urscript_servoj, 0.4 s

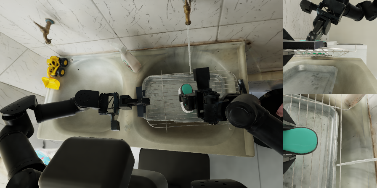R joints -13 -64 29 -130 -118 41 -49, 357 -159 109, 41 39 -83, 21 -92 -33, 50. L joints 111 123 67 -107 -42 -18 30, 330 23 123, 9 -99 -11, 0 11 -99, 15. Camera 145 -196 867, 27 30 -91, 8 -95 -29
servoj([-0.2325, -1.1161, 0.5141, -2.2620, -2.0540, 0.7154, -0.8522]) # right
rq_move(136) # right
servoj([1.9356, 2.1422, 1.1754, -1.8726, -0.7304, -0.3212, 0.5172]) # left
rq_move(220) # left

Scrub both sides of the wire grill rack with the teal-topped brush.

servoj([-0.3421, -0.9707, 0.6027, -2.2774, -2.0676, 0.7747, -0.9725]) # right
rq_move(252) # right
rq_move(255) # left
